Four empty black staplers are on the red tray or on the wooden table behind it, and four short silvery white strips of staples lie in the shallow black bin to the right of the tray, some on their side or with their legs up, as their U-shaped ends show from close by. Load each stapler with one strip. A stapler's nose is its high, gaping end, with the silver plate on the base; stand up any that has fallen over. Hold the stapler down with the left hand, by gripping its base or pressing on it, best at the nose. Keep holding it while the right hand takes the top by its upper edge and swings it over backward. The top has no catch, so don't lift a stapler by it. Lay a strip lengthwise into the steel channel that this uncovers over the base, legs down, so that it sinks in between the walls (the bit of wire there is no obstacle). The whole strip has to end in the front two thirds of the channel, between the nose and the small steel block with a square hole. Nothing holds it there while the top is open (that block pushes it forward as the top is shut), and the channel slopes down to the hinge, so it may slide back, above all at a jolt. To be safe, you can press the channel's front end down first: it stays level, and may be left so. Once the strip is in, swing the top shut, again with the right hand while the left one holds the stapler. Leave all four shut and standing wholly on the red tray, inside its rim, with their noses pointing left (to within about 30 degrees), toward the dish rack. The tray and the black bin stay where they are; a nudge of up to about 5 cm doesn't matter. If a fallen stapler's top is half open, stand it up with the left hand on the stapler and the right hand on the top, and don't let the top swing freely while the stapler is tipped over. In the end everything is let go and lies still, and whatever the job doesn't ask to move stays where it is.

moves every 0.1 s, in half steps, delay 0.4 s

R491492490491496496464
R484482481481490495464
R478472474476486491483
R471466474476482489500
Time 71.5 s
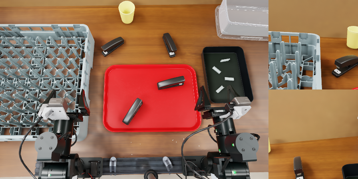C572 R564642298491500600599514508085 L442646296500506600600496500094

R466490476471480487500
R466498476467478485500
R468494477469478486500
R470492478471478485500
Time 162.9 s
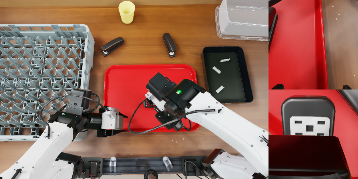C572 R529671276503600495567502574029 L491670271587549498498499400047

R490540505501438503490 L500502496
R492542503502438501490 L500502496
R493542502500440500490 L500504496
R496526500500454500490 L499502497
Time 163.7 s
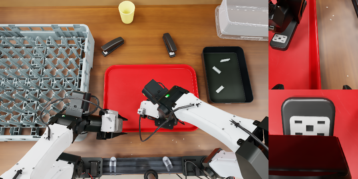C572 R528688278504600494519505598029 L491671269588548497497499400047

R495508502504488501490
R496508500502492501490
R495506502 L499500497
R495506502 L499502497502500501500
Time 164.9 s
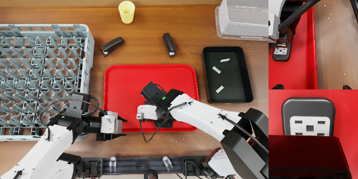C572 R526694280501600497505503600029 L491671268588548497497498400047

R497498501503498499514
R498498499502498501512
R500498500
hold
hold
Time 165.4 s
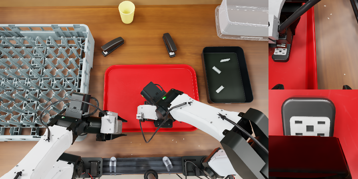C572 R525694280501600497504503600041 L491671268588548497497499400047

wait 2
R508476501503504503500 L519510505497506501500
R516456502503508508500 L541518511495510502500
R511452504504506523500 L550528521485504505500
R503462508504506536500 L548530531478496507500
R500474500499502542500 L535530531478490507500
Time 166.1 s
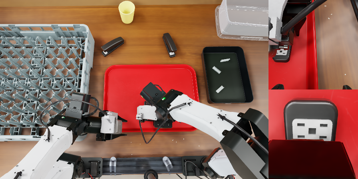C572 R525694280501600498504502600042 L491671269588547498496502400047

R491476496498500546500 L524528526481490506500
R485474494496498550500 L520526527487492506500
R483472494495496552500 L517528522489494507500
R481472493495496552514 L517526522492496503500
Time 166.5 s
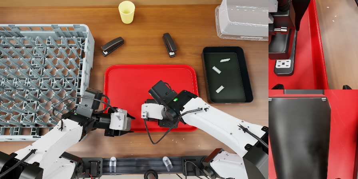C572 R528687281486599503508499600042 L499677272587548493493498400047

R479470492497496552514 L517524523497496501500
R478468492498494555507 L515524523
R478466490498494555500 L514526518
R476464489496494556500 L514520518499498502500
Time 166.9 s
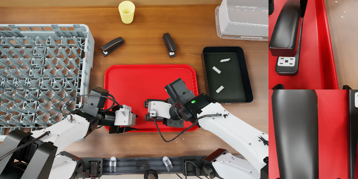C572 R528685281465593504509500600052 L501682275587549494495496400047

R476462491498494557500 L514512520503498499500
R474462490498492551500 L513506518
R474462490499490542500 L508508512
R473462492501490537500 L508506512497498501500
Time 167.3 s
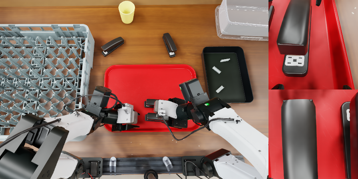C572 R527683281446584504510501600055 L503686277587549495496497400047

R478464496502492533500 L508504514500498500500
R480466497501494530500 L510504514
R484472498502496524500 L509504510
R488478498500498517500 L508504507
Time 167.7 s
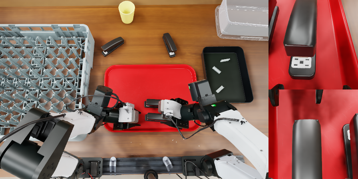C572 R524679281431573503506502600055 L504686279588548496496499400047

R493482497499500513500 L505502508
R496484499500500511500 L505504508
R496486500498500510500 L505502508
R496486500498500510500 L505500508
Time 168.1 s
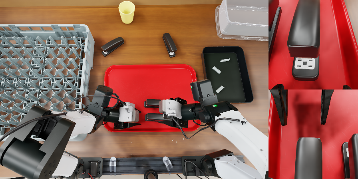C572 R522677280425566502504502600055 L504686279588548497497500400047

R497488501499500508500 L505498508
R497492501 L502500505
R500496500
R500498500
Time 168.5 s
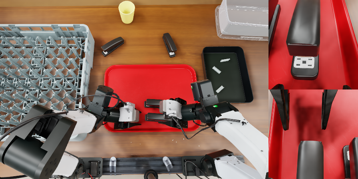C572 R522676280424564501503502600055 L504687280588548497497499400047

hold
hold
hold
R497512497498500499500 L511512498500502500500
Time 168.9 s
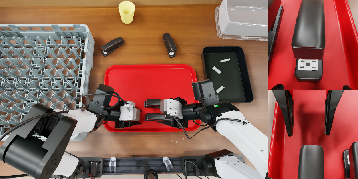C572 R522675280422562501503502600055 L505687280588548497497499400047

R493524491496498499500 L523522496497506501500
R489532489493500497500 L528528494495506502500
R489534489491500496500 L527526497497504503500
R489532489489502496500 L521518501
R489532489491502495500 L515514501
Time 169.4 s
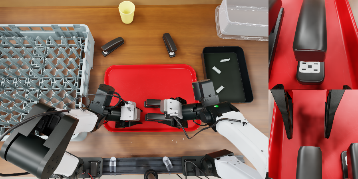C572 R521676281421562503503500600055 L507689280588548495495499400047

R488534491491502495500 L511510500497500501500
R490536492489504494500 L511510500
R492538493490504492500 L511508500
R492536493490504492500 L510508502
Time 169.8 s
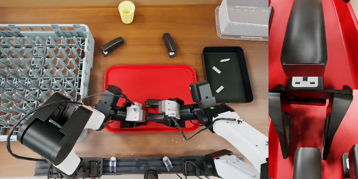C572 R519679281420561503503499600055 L511692280587548493493499400047

R497530492490504492500 L506506500
R497528492490504492500 L504506501500500500500
R496528494492502493500 L504506501
R496528494492502493500 L504506501
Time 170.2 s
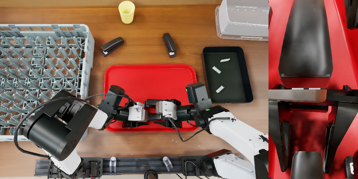C572 R518682281420561503503500600055 L513693280587548492492498400047

R494526498494504493500 L504506500
R493522502498504495500 L504506501501498503500
R496520500496504494500 L502508501
R500520496494504493500 L500508500
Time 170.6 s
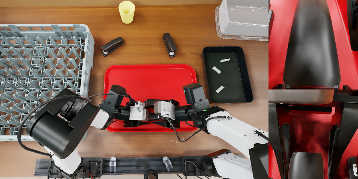C572 R517684281421561502504501600055 L514693281588547492492499400047

R501518496494504493500 L498508499
R501516496495502492500 L496508499
R501516496495502492500 L496508499
R501516496495502492500 L496508499
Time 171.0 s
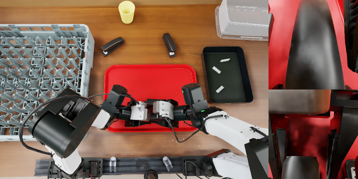C572 R516685282420560504505500600055 L515693281588547493492500400047

R501512498496502494500 L496508499
R500508500 L496508499
L496506499
L496506499
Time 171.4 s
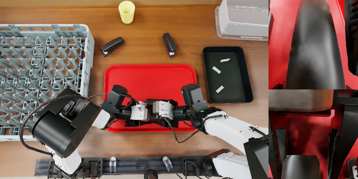C572 R516686282421561504505501600055 L515693281588547493492500400047

L497506497
L497506497
L497506497
L497506497
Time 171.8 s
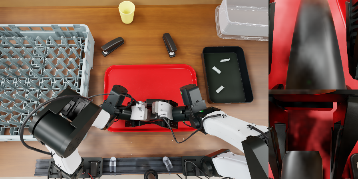C572 R516687281422563503506502600055 L515693281588547493492500400047

L497506497
L497506497
L496506499
L496506499
R499496502502500501468 L496504499499500502460
R499496502502500501468 L496504499499500502460
R499498502502500501485 L496504500499498502472
R500496506 L496504500500500500472
R502496507 L496504499500500500472
R502496507 L496504499
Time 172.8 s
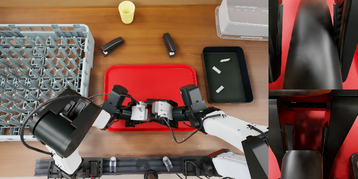C572 R516687280422563502505503600026 L515693281588547493492499400029

R500498506 L496504499
R500498504 L496504499
R500498504 L496504499
R501498503 L496504499
L496504499
L496504499
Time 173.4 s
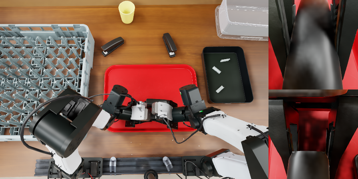C572 R516687281422563502505503600026 L515693281588547493492500400029

L496504499
L496504499
L496504499
L496504499
L496504499
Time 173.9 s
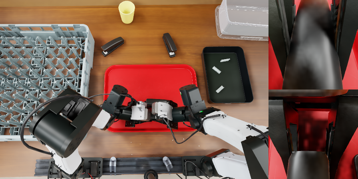C572 R516687281422563503505502600026 L515693281588547493492500400029

L494504498
L495504496
R501484503 L497504497
R504468501 L497504497
R506456502 L495504496
R506452502 L495504496
R510448502 L495504496
R512444502499496504500 L495504496
